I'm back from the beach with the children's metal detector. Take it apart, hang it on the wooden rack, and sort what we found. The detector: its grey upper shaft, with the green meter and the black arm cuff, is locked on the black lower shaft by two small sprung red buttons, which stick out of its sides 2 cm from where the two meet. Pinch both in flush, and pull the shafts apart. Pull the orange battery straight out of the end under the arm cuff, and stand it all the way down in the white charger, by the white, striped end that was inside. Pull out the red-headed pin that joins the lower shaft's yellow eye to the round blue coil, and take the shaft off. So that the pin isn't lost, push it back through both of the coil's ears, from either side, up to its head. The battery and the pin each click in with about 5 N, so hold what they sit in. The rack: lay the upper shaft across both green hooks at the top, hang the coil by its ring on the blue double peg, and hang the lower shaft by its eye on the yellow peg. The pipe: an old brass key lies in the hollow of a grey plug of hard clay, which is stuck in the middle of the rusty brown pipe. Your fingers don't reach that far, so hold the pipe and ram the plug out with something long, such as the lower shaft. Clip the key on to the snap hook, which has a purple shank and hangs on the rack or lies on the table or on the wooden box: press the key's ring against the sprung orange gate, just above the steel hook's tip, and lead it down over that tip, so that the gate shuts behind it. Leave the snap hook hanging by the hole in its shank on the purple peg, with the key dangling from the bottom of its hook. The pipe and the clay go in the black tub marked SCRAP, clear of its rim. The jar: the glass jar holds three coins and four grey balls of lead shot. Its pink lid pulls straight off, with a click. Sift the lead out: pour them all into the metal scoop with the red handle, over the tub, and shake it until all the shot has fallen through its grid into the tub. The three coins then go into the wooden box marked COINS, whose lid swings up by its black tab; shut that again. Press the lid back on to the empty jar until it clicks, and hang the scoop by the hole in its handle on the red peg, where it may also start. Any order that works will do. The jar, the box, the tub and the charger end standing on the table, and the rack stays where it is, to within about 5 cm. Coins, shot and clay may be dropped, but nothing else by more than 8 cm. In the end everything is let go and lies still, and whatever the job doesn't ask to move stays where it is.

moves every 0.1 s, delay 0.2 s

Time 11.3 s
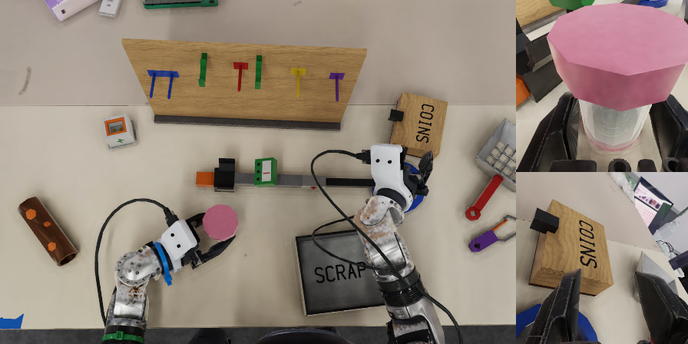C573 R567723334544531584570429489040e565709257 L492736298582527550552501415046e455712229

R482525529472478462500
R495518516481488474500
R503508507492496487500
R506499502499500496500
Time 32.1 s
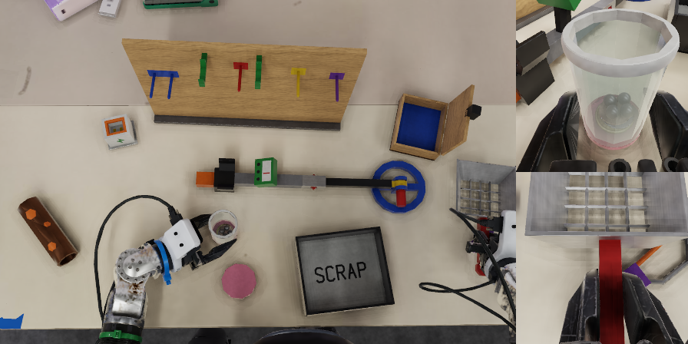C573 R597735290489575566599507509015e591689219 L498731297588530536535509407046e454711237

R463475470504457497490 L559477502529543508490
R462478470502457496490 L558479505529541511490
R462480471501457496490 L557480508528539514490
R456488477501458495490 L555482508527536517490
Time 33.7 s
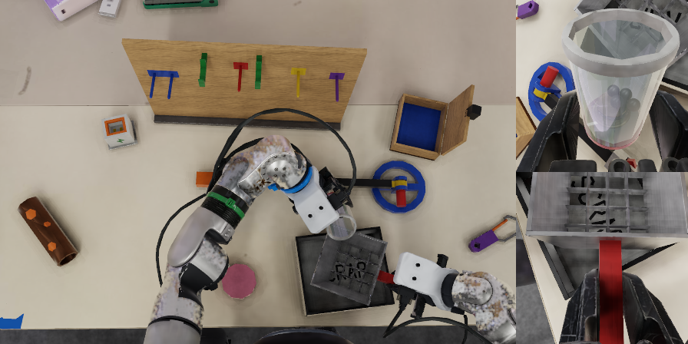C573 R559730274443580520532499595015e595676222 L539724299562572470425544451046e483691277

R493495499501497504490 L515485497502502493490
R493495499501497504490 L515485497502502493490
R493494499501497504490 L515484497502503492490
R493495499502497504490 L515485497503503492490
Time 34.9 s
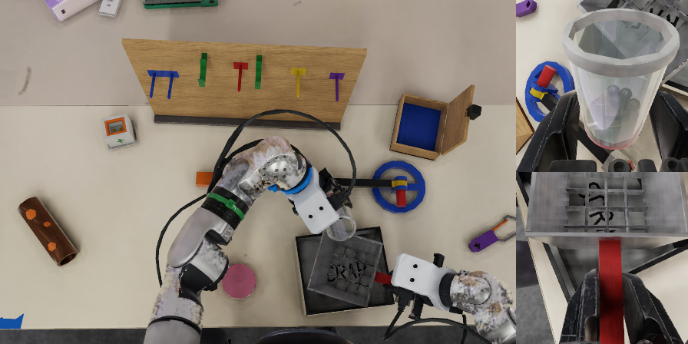C573 R558730273442579519530499595015e595676222 L539725299562572470425544450046e483692277

L502497500
L501498500
hold
hold
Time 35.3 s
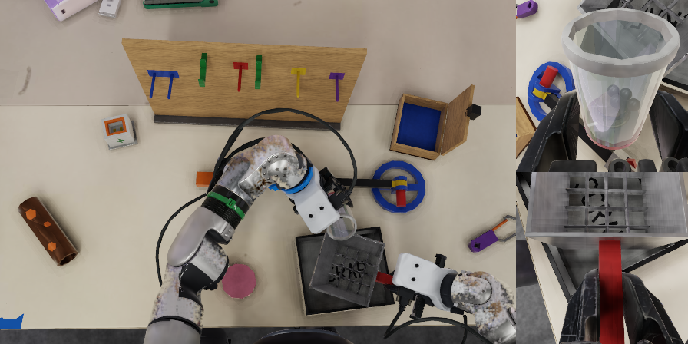C573 R558730273442579519531500595015e595676222 L539725299562573470425544451046e483691277

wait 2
L496497504
L491494508
R500499502500497502490 L493487506500501499490
R498498501500493503490 L496483504501501500490
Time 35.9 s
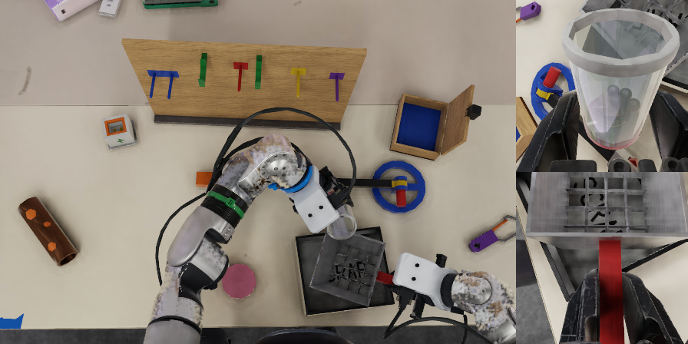C573 R559730274443579521532499595015e595676223 L538722300563571470425546452046e483690278

R499498501500491504490 L504486500502501499490
R499499499499490504490 L509492497502501498490
R500501499499493503490 L512501495502501498490e501497501
R500502497499496501490 L514505495502501498490e502497501
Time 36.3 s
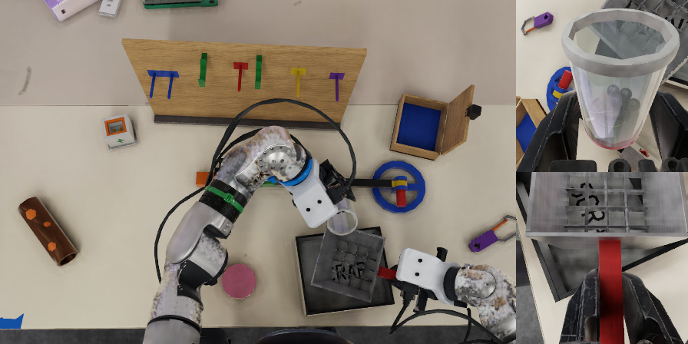C573 R558729276438577517525499597015e595677224 L540717300565570469426549455046e483689279

R500502495 L507507496
R499501497 L502505500
R499500498 L498504502
R499500498 L497504502
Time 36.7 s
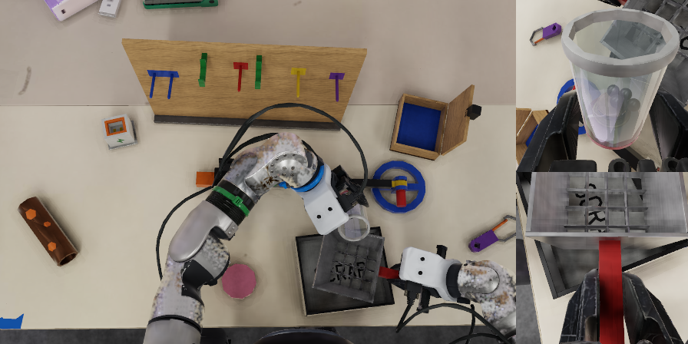C573 R559729275437576515523500597015e595677225 L544718298566568469426553457046e484688279

R499500498 L497503502
L497503502
L497503502
L498503502
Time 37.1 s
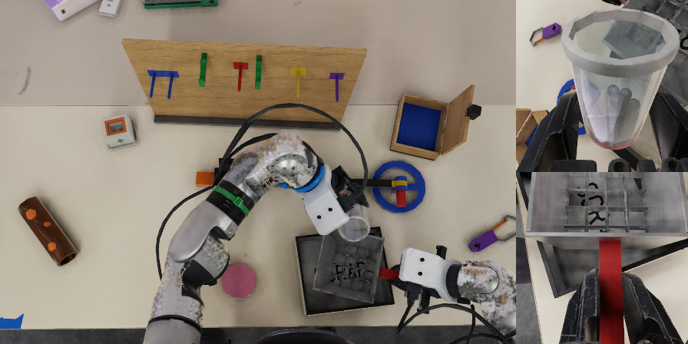C573 R559729275437576515522500597015e595677225 L544718298566568470426552457046e484688279

L498502501
L499502501
hold
hold
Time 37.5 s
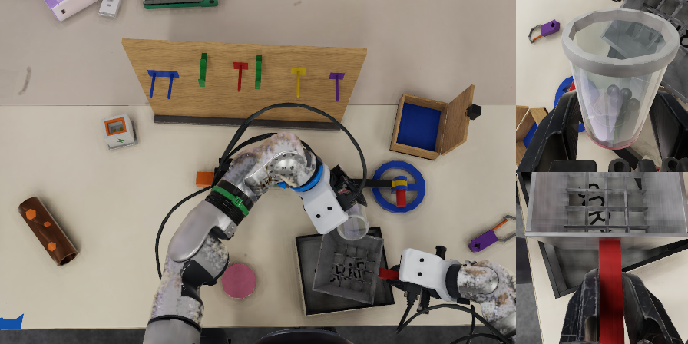C573 R558729275437576514522500598015e595677225 L543718299566569470426552456046e484688279

hold
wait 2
R497499499501498500490 L500498498511500499490
R494497499501496501490 L499497497521499499490
R495497499501496501490 L499495495529499499490
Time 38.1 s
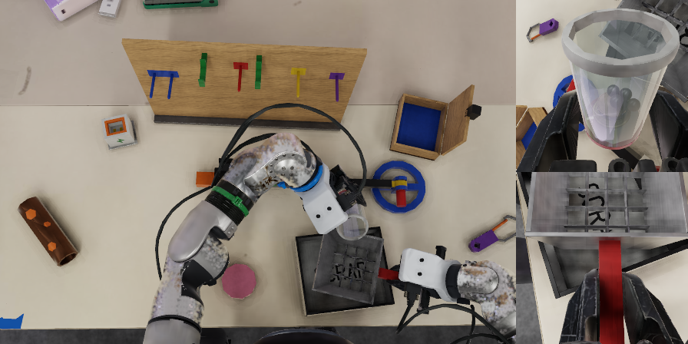C573 R558729275437576514521499598015e595677225 L543719299566571475426554459046e481690278

R497499499 L503493494531499498490
R499501498 L502492495531499497490
L501491496531499497490
L501490496532499497490
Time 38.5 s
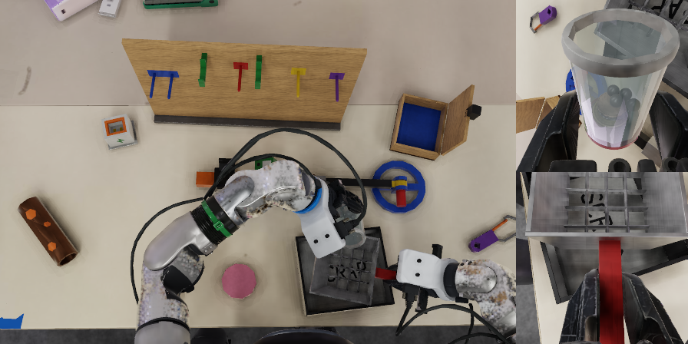C573 R557728275436575513518499598015e595678226 L542718297566575497427564477046e474694275

L501489496532499497490
L500489495532499497490
L500489495532499497490
L500489494532498496490
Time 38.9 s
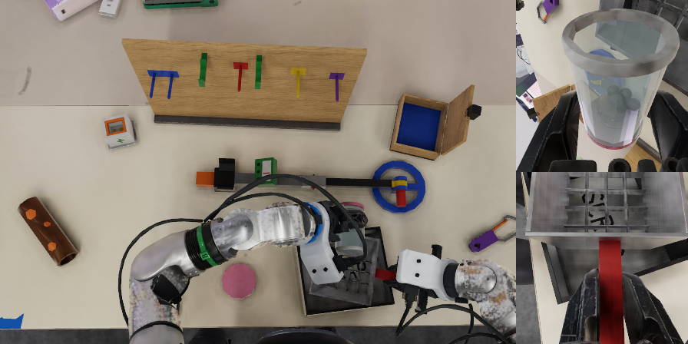C573 R557728275436575513518499598015e595678226 L543715294568569526428569506046e469699271

L500488494532498496490
L499487493532499496490
L499486492532499496490
L498487490532499496490
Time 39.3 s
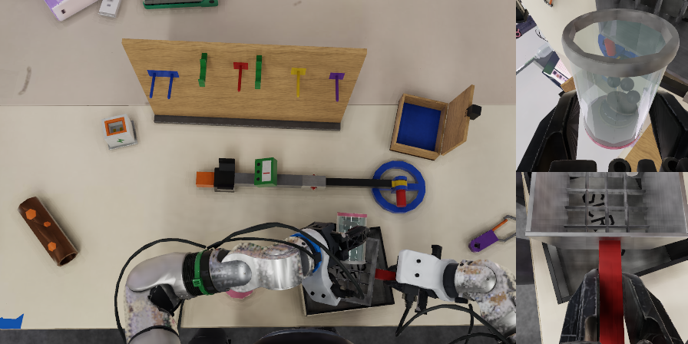C573 R557728275436575513518499598015e595678226 L543713291570553548430564531046e467704266

L498487489532499496490
L499489492522499497490
L499492496511499498490
L499496499503499498490
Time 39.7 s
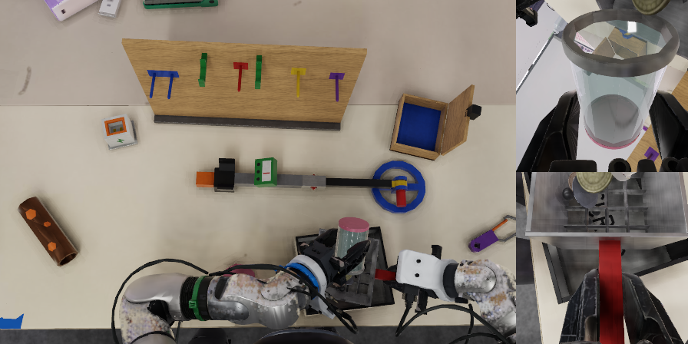C573 R557729275436575513518499598015e595678226 L542710288570535562431552549046e465706263

L499498499
R495498501499500495490 L496498507480499500490
R490495502498501490490 L493498513460499501490
R501501499500501502490 L491500517444500502490
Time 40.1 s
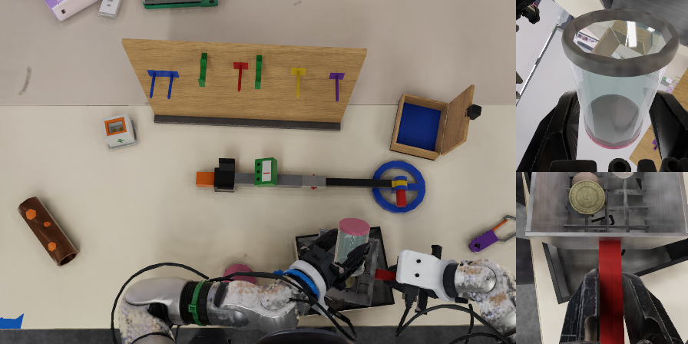C573 R556728275439578512518499598015e595678225 L542709290570540559430556544046e465704265

R514509496502501517490 L488503517439499502490
R507504500502501507490 L474509512442492490490
R492496503498500486490 L461513507447484479490
R494497497498498493490 L450517504454476472490
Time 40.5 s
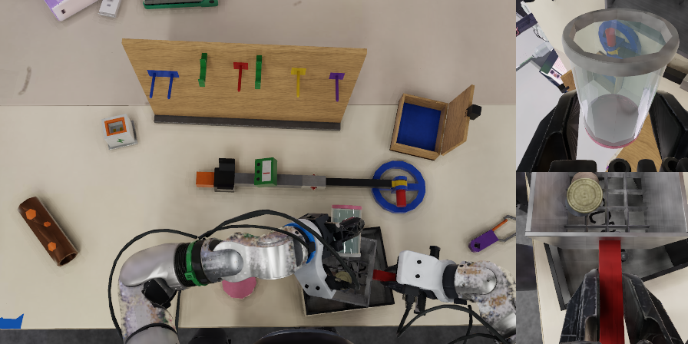C573 R558729275435575514519499598015e595679225 L535712295570567526432573496046e461700266

R510506496502501513490 L449512503461472469490
R506504499501502507490 L445511502464468468490
R493495504498500487490 L443509502467466469490
R494497497498498494490 L441508501470464469490
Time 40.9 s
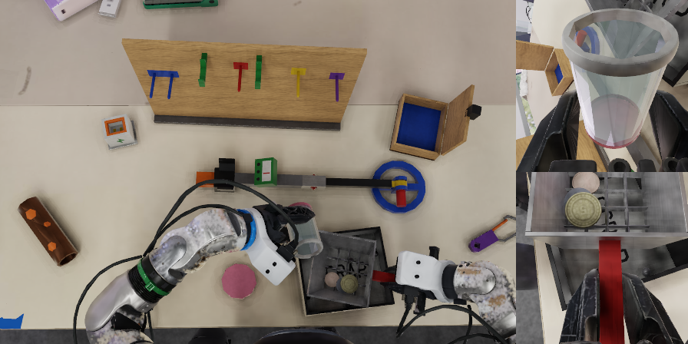C573 R558729275435575514519499598015e595679225 L517720294582552523471573438046e451704248

R510506496502501513490 L439509501471462470490
R511506498502502511490 L436510498473460470490
R503499502501500496490 L433511497474458471490
R493495499498498492490 L430511494476456472490
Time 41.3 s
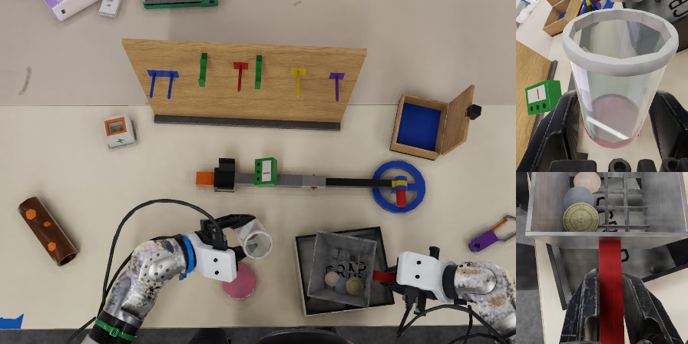C573 R559730275431571515520499598015e595679225 L499726292583537543521550416046e446705229

R495497501500501497490 L429511492477455472490
R498499501 L438517491481461477490
L448522492485468481490
L468521494492482490490
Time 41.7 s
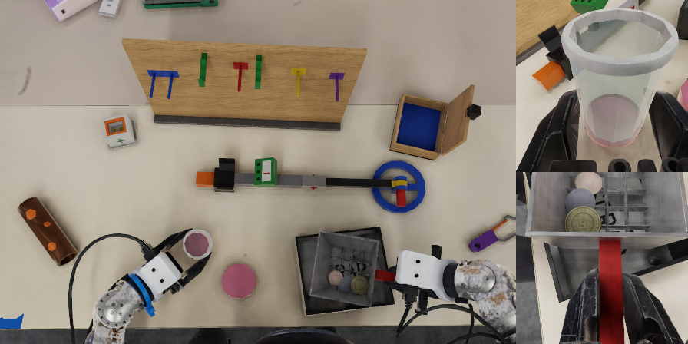C573 R557729275436576512518499598015e595678225 L474732288561529574575509435046e449704213

L484517495496491495490
L494511496
L498510496
L499507495
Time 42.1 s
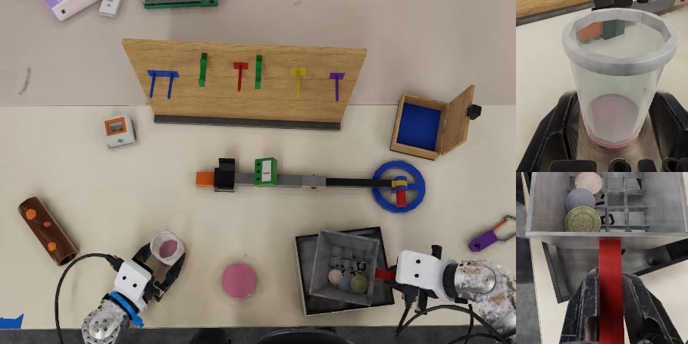C573 R557729275436576513518499598015e595678225 L468737288553528580583501445046e452704210

L500505494
L500504494498501501533
L500504494498501501533
L500504494498501500528
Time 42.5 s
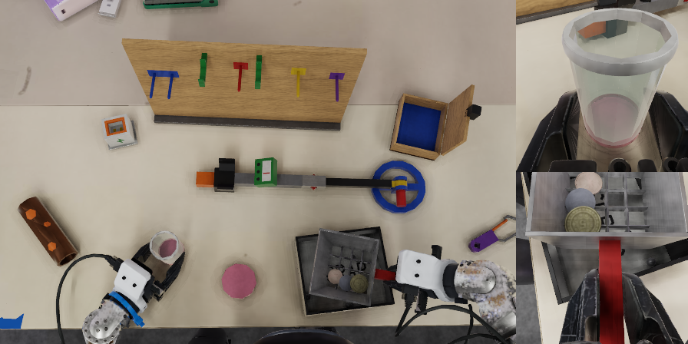C573 R557729275436575513519499598015e595678225 L468737289553528580583501445058e452705211

L499504494498500500509
L499503496
L499502497
hold
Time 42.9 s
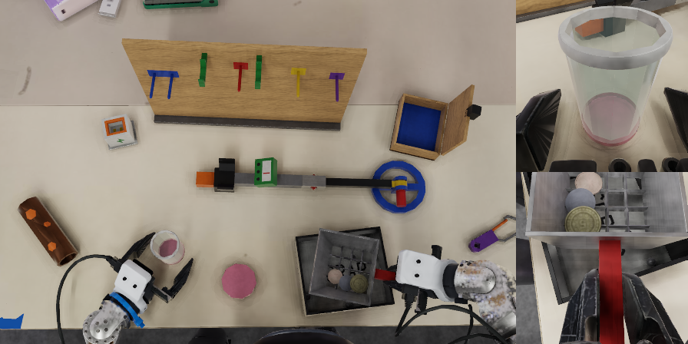C573 R557729275436575513519499598015e595678225 L468738288553528580583500444077e452705210

hold
hold
hold
hold
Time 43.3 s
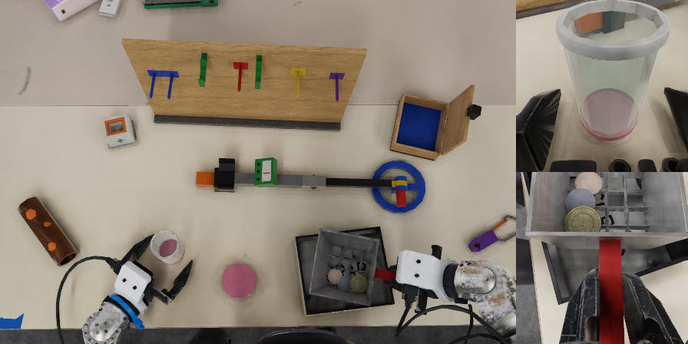C573 R557729275436575513519499598015e595678225 L468738287553530579583500444077e451702207

L492484488
L484469476
L483446477
L488432487503500499500
L517444510507515501494
L543462529510528502494
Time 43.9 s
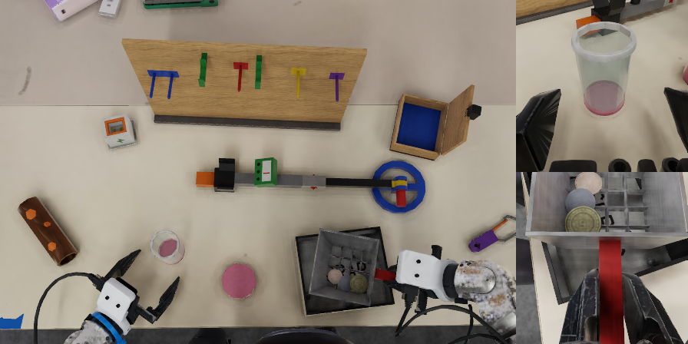C573 R557729275436575513519499598015e595678225 L463725278553532578582501443077e448696205

L560484539508537505489
L565500535503538507492
L565509533498536512488
L564513531495534515492
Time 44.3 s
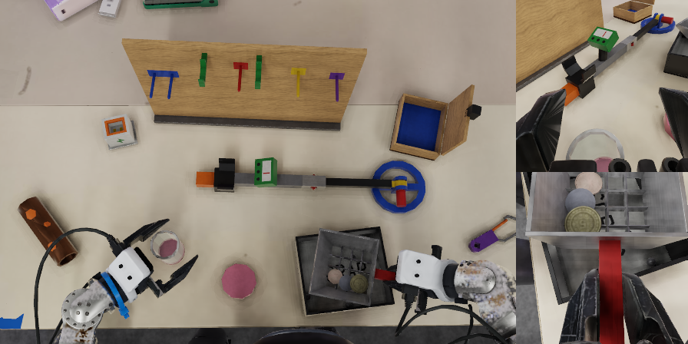C573 R557729275436575513519499598015e595678225 L485713293582526551548516414063e441695225

L562514527492531521488
L559514526491528524492
L555515523490523530489
L551516523490519534492
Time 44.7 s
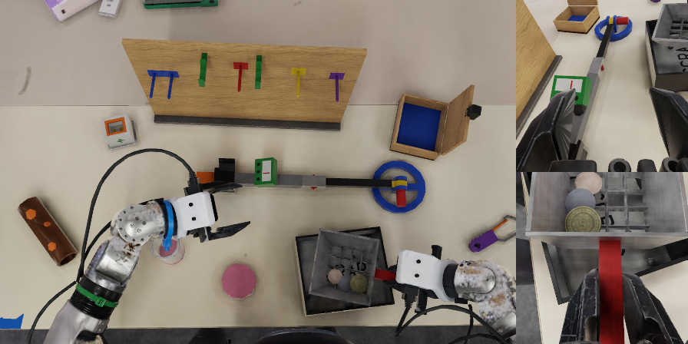C573 R557729275436575513519499598015e595678225 L506713303588543518511520403051e446695252

L539527523488509542492
L527537524488502549500
L505546527493490555500
L487548531499483557500
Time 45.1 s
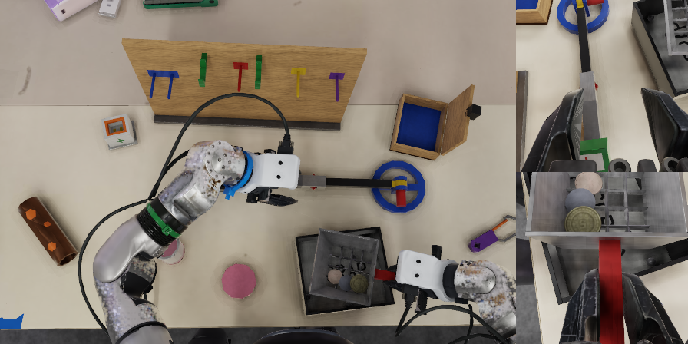C573 R557729275436575513519499598015e595678225 L525721311556583494484504401040e469686276

L480531525503485539500
L482511518503490520500
L487497513503495506500
L499493507503499502500
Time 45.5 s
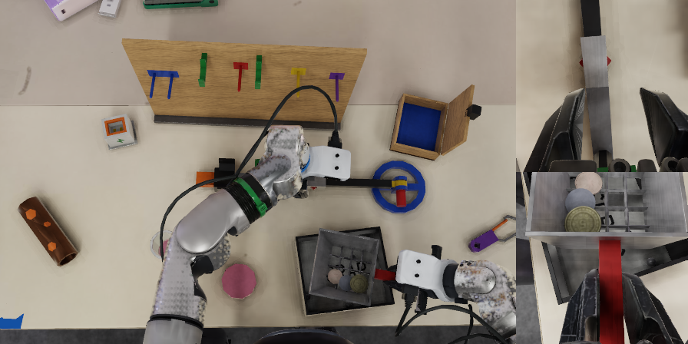C573 R557729275436575513519499598015e595678225 L521733316519598497497497400040e487680281

L502492506503500501500
L502492506504500501500
L501494504
L500497502
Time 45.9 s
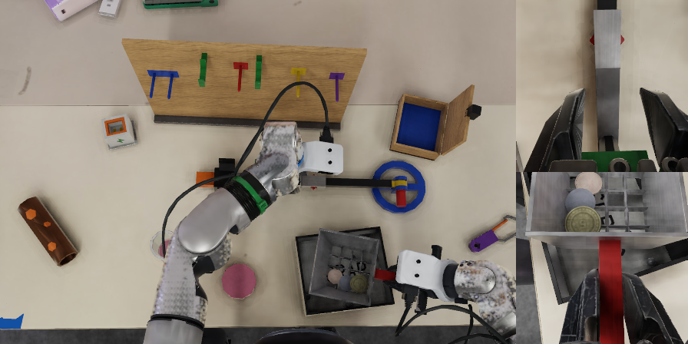C573 R557729275436575513519499598015e595678225 L521731317518598499497499400040e488679281

L500498502
L500499502
hold
hold
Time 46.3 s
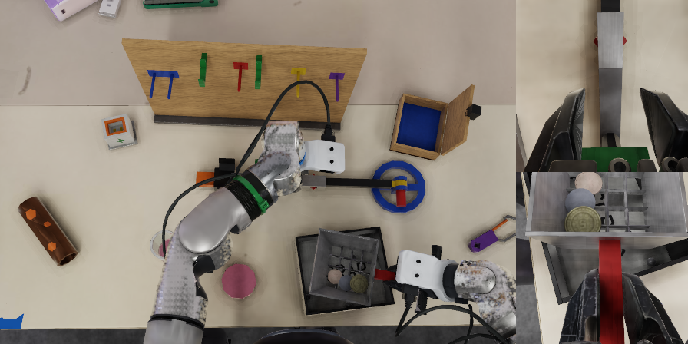C573 R557729275436575513519499598015e595678225 L521731318517599500498500400040e488679281

hold
hold
L504503499
L507507499499501499500
L508516499
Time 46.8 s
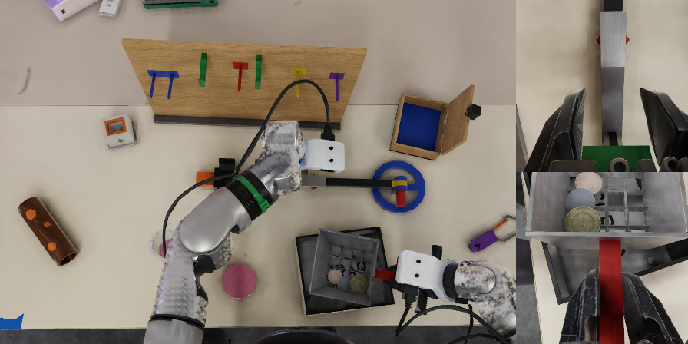C573 R557729275436575513519499598015e595678225 L521731317517598500497500400040e490679281

L505523501
L502521501
L499515501
L498508501
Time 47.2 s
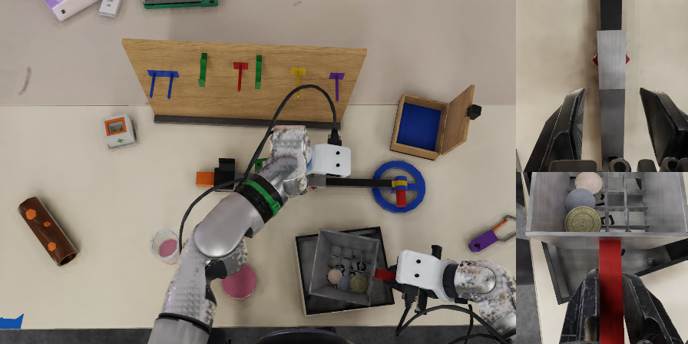C573 R557729275436575513519499598015e595678225 L524737317518598499496500400040e493681279

L499505499
L498503499500499500460
L498502499500499500460
L499501499500500500473
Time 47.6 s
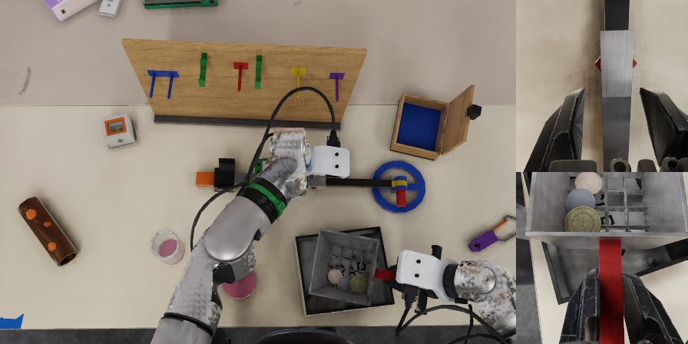C573 R557729275436575513519499598015e595678225 L524738318519598500496500400027e495682279

L499502499499500501480
L499502499499500500480
L498501500499499500480
hold
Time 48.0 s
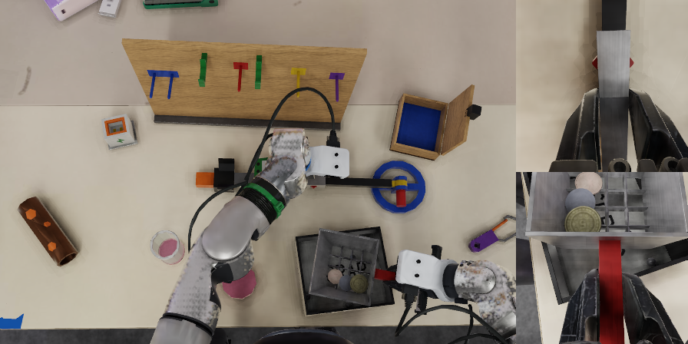C573 R557729275436575513519499598015e595678225 L524738318518598500497500400020e495682279

hold
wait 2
L492497499
L485492498500501501490
L471493497
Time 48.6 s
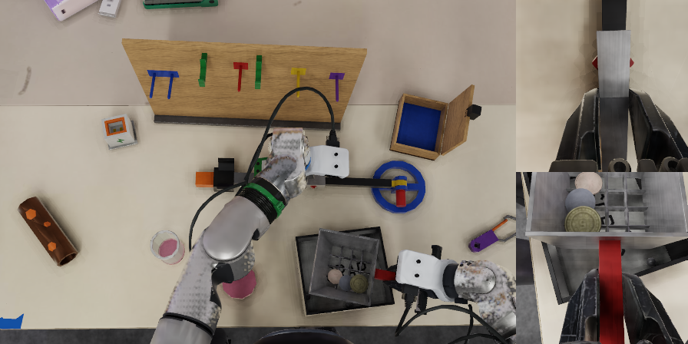C573 R557729275436575513519499598015e595678225 L523738318519598500497500400020e492682279

L465494496501503500490
L458495497501504499490
L459494497501504499490
L459494497501504499490
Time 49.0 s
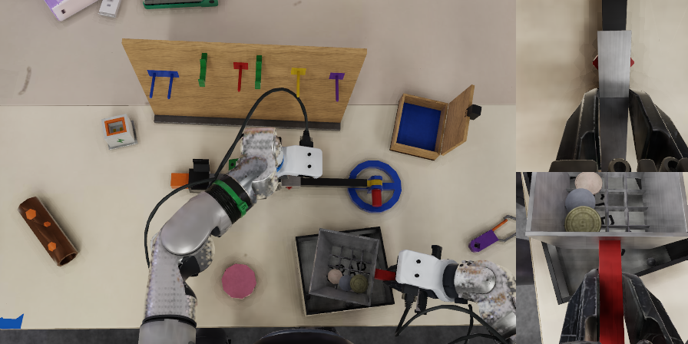C573 R557729275436575513519499598015e595678225 L506738316517599498498498400020e475683280

L459494498502504498490
L458494499502504498490
L458494500502504498490
L458494500501504498490
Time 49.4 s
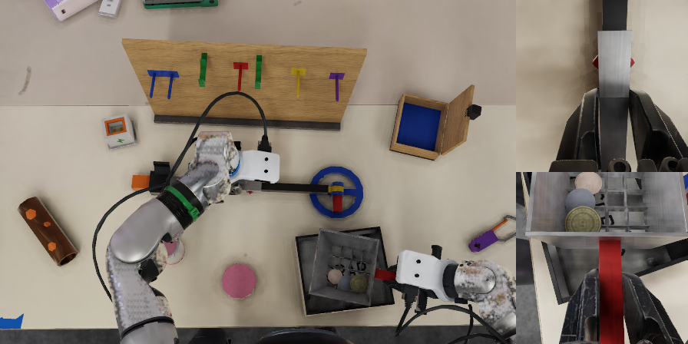C573 R557729275436575513519499598015e595678225 L489738315516599498495498400020e461683277

L457494500501503498490
L456494500501503498490
L454494501502502498490
L455494502502502498490
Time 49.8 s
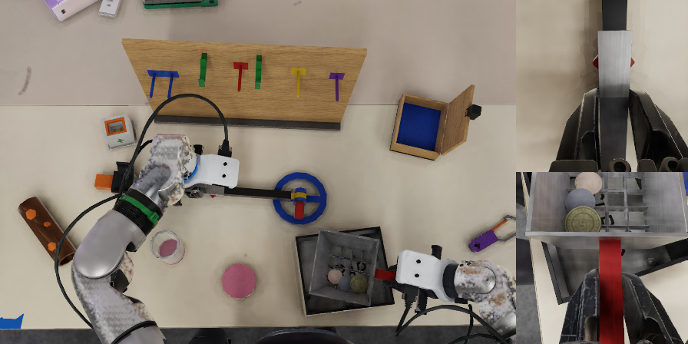C573 R557729275436575513519499598015e595678225 L473738313516599496492498400020e452682272

L456494502502502498490
L466496502502502498490
L473498502
L486501503
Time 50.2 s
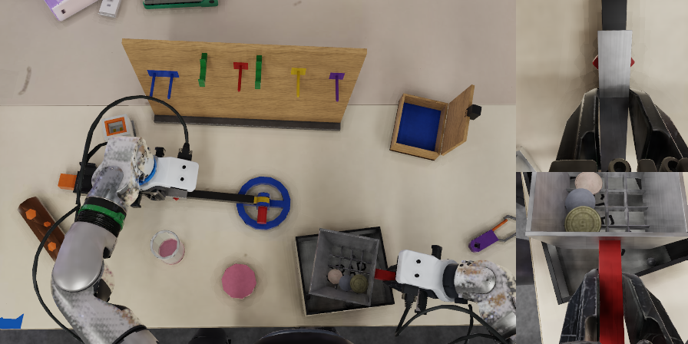C573 R557729275436575513519499598015e595678225 L459738312516599496489498401020e448681269

L492503503
L497503502
L498502501
L499502500500499499520
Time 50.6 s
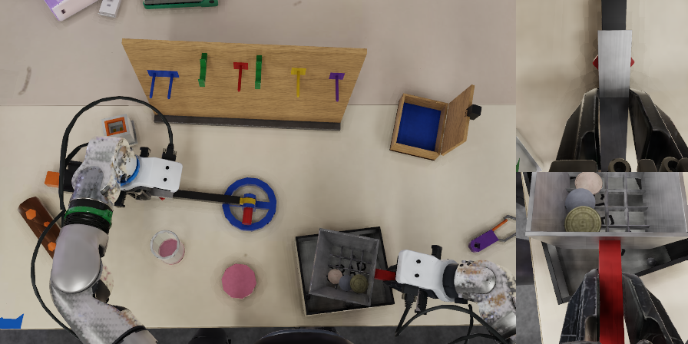C573 R557729275436575513519499598015e595678225 L456738313517598497488499401020e448681269

L499502500500499499520
L499501500500499500517
L501498502
L501498502
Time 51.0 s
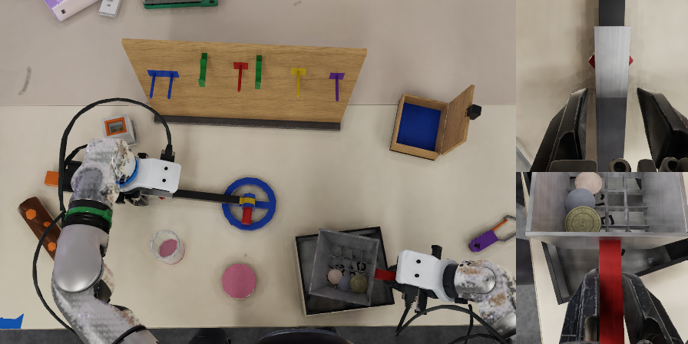C573 R557729275436575513519499598015e595678225 L456740312517598496489498401038e448681269

L500498502
L500498502
hold
hold
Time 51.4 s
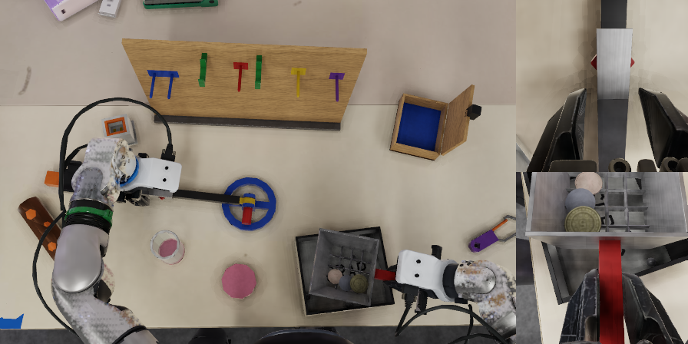C573 R557729275436575513519499598015e595679225 L456739312518598497489499401038e448681269

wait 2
R501492517503508506490 L499480500501500498500
R501483535507517512490 L499461499501500496500
R504483548507525516490 L524457491505503481509
R508488550505528516490 L554464484509506467509
R511496549502530516490 L570469475512506459513
